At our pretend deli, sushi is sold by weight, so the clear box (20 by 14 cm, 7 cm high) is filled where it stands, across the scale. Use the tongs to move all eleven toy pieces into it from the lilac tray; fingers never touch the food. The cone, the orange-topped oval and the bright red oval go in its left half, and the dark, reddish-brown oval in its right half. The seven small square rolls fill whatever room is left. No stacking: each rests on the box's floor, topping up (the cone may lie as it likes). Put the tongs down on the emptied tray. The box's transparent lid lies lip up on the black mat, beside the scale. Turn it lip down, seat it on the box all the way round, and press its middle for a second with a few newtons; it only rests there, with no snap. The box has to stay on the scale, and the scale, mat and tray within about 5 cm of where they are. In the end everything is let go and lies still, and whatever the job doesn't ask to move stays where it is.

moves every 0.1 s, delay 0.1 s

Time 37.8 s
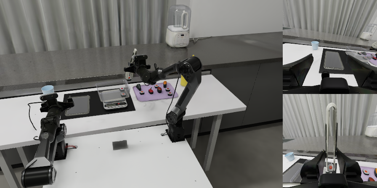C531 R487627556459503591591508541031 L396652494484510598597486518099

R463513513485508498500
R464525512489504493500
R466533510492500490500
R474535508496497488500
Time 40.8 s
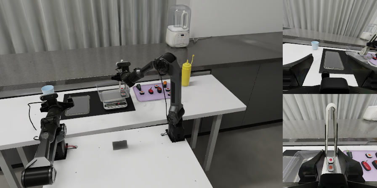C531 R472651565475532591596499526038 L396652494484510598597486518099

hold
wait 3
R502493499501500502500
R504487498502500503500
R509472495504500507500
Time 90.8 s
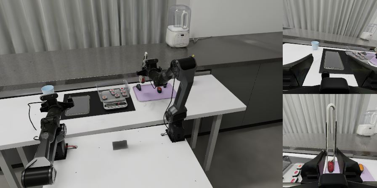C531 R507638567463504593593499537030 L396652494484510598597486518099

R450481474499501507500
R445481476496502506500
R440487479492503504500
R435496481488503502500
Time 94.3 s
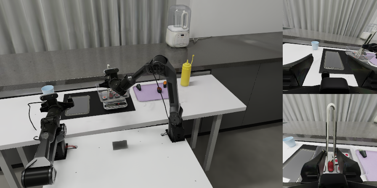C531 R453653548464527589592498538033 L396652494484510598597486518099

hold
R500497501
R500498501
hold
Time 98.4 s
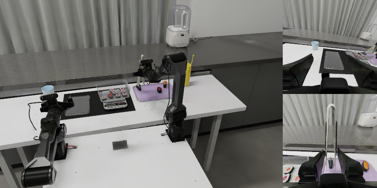C531 R503650581468521593595500532037 L396652494484510598597486518099

R493506520
R491508526500501500500
R490510528
R490512527500500499500
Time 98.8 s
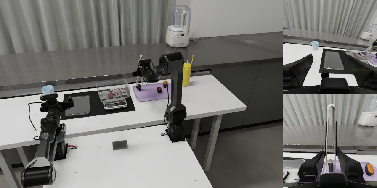C531 R501653588469521593595500531037 L396652494484510598597486518099

R493516520498500498500
R495519513497500498500
R497515507497500498500
R498510503
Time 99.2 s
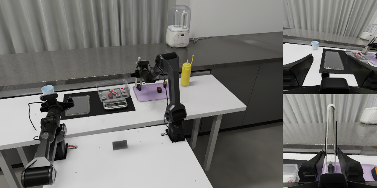C531 R498660595470525592595500531037 L396652494484510598597486518099

R499502501
R499497500
R499494499
R500494499
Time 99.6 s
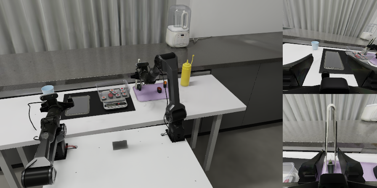C531 R498663595471527592595500531037 L396652494484510598597486518099

R500494499
R499494499
R499494499501499499488
R499495499501499499488
R499495499501500500494
R500497499
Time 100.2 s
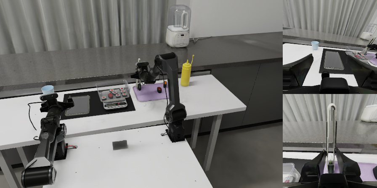C531 R498662595471526592595500531029 L396652494484510598597486518099

hold
hold
R500494498500500500506
R500488496501500501500
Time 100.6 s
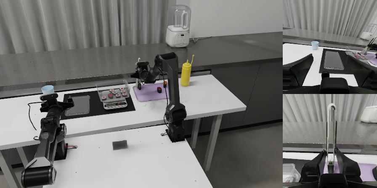C531 R498661595471525592595499531029 L396652494484510598597486518099

R500471490505499503500
R500457485508498504500
R494448477510498505500
R488445472511497506500
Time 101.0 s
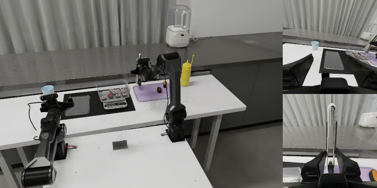C531 R499650593470518594595500531029 L396652494484510598597486518099

R478451465510497506500
R472457462509497506500
R464466460506499506500
R459472460504501506500
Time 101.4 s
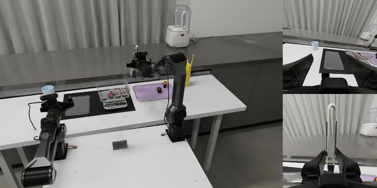C531 R492633584465505594594503535029 L396652494484510598597486518099

R452481461499502506500
R447484462496503505500
R441492464492503503500
R436501466489503500500
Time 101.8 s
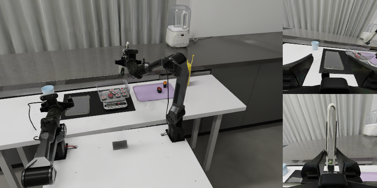C531 R474621568467500594593514533029 L396652494484510598597486518099

R433520470488500495500
R431533472488497492500
R438545478491494488500
R445552484495492486500
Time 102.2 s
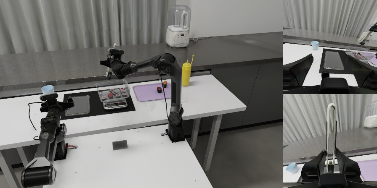C531 R456625558472513595595519525029 L396652494484510598597486518099

R457551491498491486500
R464546496499492487500
R472534497500492490500
R477524497501492492500
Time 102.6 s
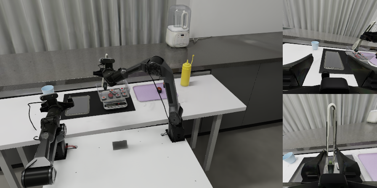C531 R447639556473522594596510525029 L396652494484510598597486518099

R481513497502492494500
R483506496502492496500
R484503496503492497500
R484502496503492497500
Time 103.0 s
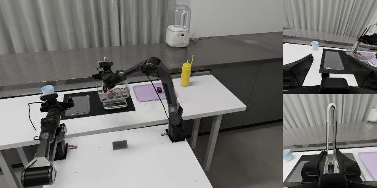C531 R446644557474524593597507525029 L396652494484510598597486518099

R485502496503492497500
R485502496503492496500
R486502496502493497500
R490502497501495498500
R494501498501497499500
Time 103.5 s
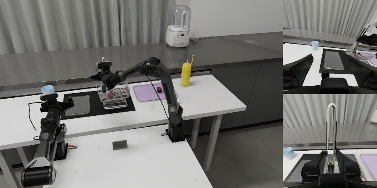C531 R443645556470524592595504530029 L396652494484510598597486518099

R498499499
hold
hold
hold
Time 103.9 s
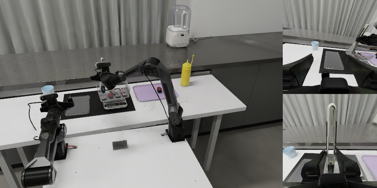C531 R442645556468523592595503532029 L396652494484510598597486518099

R499505500499500499500
R497510500499500498500
R495518500499500496500
R493524501498500495500
R495517501499500497500
R497507501
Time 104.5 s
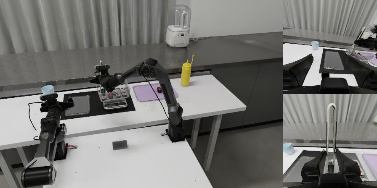C531 R441651556469526591595499533029 L396652494484510598597486518099

R499500501500501501514
R500498501500501501507
R500498501
R501498501
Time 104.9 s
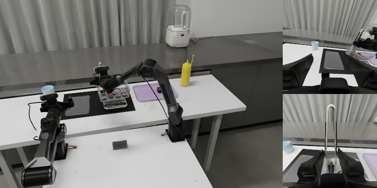C531 R440652556469526591594498533038 L396652494484510598597486518099

R501498501
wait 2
R502494500500501501500
R504489500500501502500
R509476499501501505500
R513463498502501508500
